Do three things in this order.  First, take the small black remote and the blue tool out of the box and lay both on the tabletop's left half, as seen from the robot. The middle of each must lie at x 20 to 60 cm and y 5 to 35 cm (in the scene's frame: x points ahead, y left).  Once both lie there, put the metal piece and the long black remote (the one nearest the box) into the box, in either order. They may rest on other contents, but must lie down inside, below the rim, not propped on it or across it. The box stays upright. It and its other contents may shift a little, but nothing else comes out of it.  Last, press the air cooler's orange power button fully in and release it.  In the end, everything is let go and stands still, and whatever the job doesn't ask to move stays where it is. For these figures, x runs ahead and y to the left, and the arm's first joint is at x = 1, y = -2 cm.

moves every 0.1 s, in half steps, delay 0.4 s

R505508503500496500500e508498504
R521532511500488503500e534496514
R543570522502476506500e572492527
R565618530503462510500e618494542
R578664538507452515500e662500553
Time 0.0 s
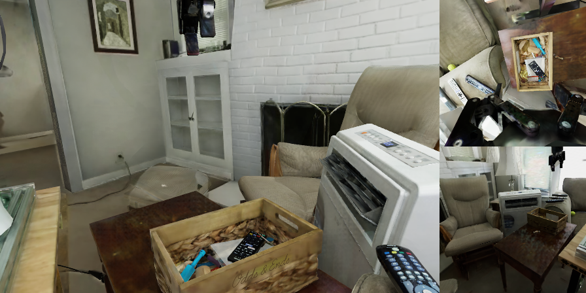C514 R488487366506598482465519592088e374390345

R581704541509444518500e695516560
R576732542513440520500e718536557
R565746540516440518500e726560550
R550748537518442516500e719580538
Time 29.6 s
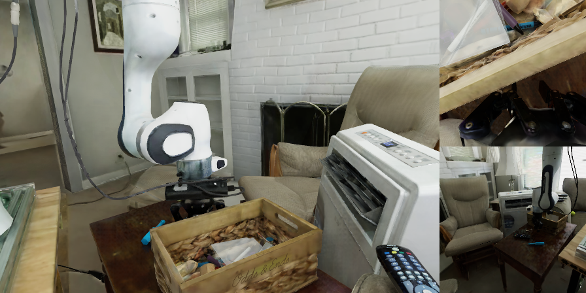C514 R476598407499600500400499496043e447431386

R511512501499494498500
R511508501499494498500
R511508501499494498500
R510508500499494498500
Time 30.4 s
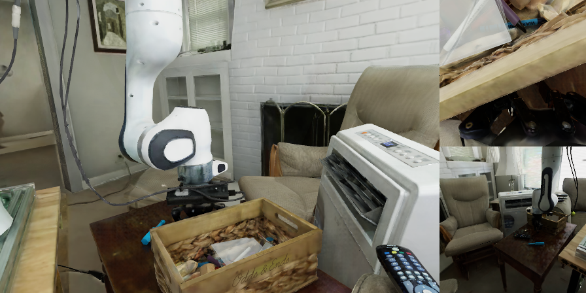C514 R477601407500600501400500495043e448434386

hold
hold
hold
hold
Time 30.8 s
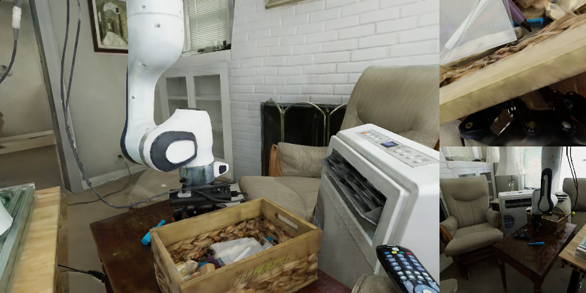C514 R478602407500600500400500493043e449435387

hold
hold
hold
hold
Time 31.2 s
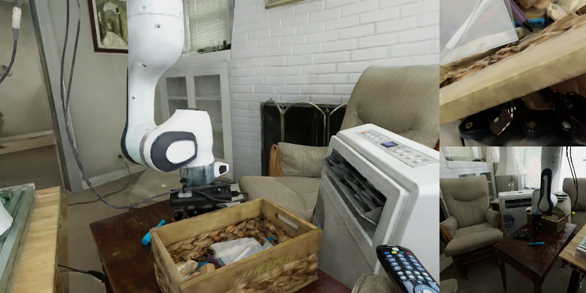C514 R478602407500600500400500493043e449435387

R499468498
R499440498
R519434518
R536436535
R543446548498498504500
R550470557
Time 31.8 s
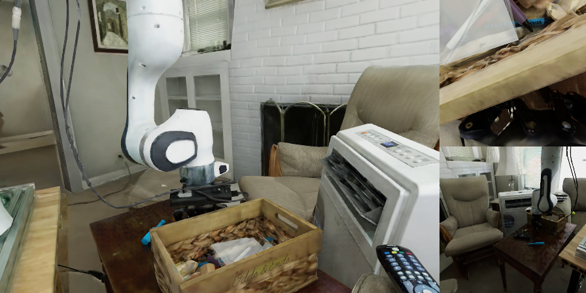C514 R478601407501600500400501493043e448435387

R552490556
R548506548
R539514540499498506500
R525528526
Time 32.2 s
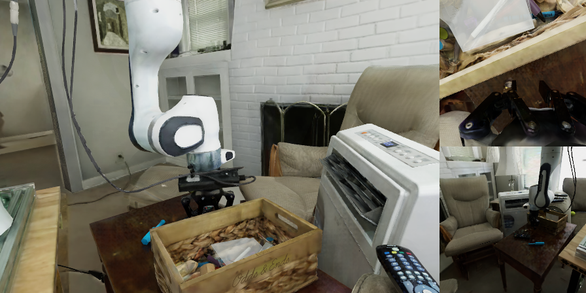C514 R484594412502600500400502492043e446430386

R514536514
R505540506
R501536502
R502532503
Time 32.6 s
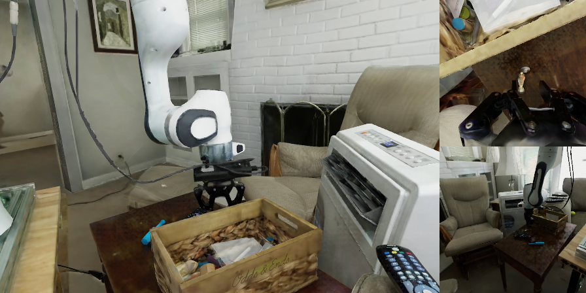C514 R491593420502600500400502491043e446431387

R502524503
R504522505
R504522505
R504520505
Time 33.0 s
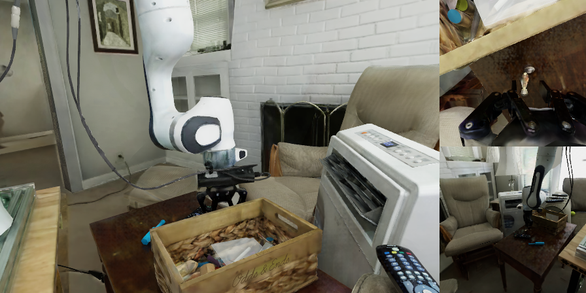C514 R492598420501600499400501491043e448435388

R502514503
R502510503
R502506503
R504504505
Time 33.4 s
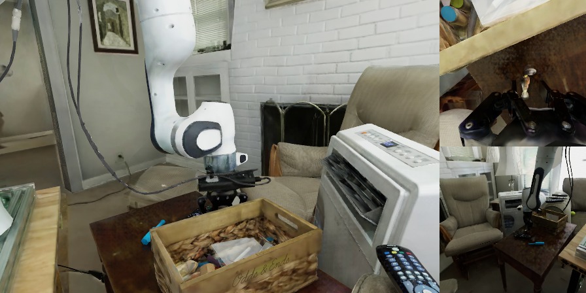C514 R492600420500600499400500491043e449438389

R504504505
R502504503
hold
hold
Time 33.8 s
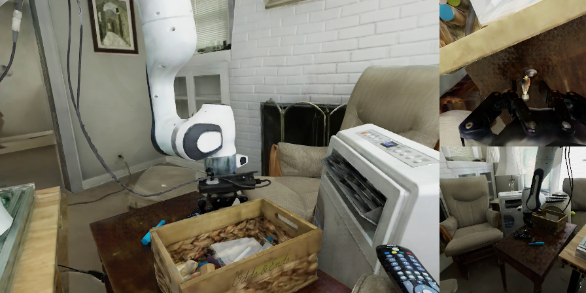C514 R492601420500600499400500491043e449439389

hold
hold
hold
hold
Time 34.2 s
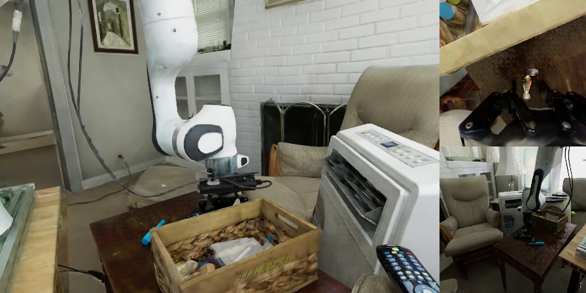C514 R492602421500600499400500491043e450439388

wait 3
R500498500499500498460
R500500500499500498460
R500500500499500498460
R500500500499500498470
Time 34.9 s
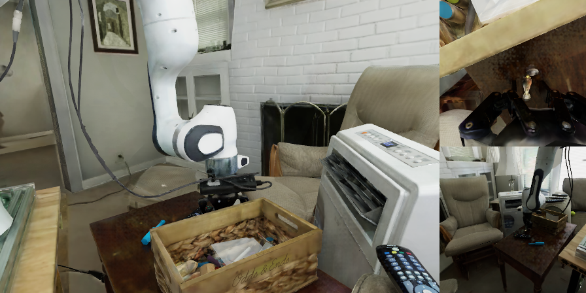C514 R492602421499600500400499491043e450440388

R500500500499500498480
R499500498499500498483
R500472497499500498484
R500446497499500498484
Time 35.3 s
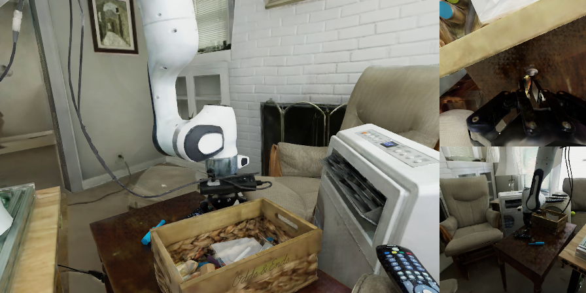C514 R492602421499600500400499491018e450440388

R499404496
R495368491
R489344480
R482332471
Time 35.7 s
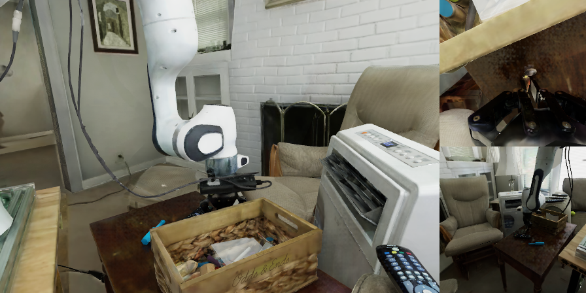C514 R493602422500600500400500491015e450438388

R476336457498502507490
R474344444498502507490
R474370441499500506490
R475394443
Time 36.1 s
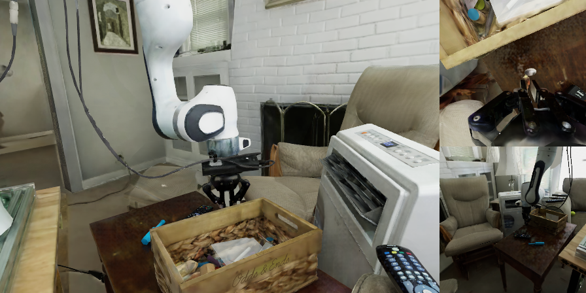C514 R496587423503600501400503491015e445429385

R472432458499500506490
R473460473501500507490
R476478483501500507490
R480486488501500507490
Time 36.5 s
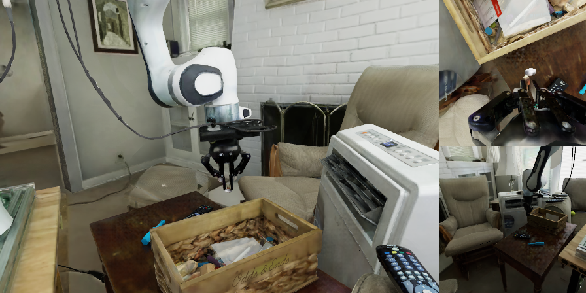C514 R496567418503600500400503491015e437414377

R484488490
R487488490
R490486490
R494488492
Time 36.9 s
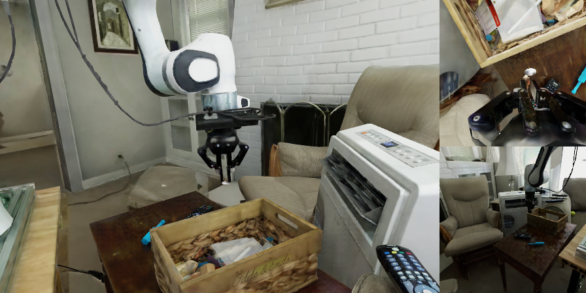C514 R495562415502600500400502491015e433409374

R495492497
R497496500
hold
hold
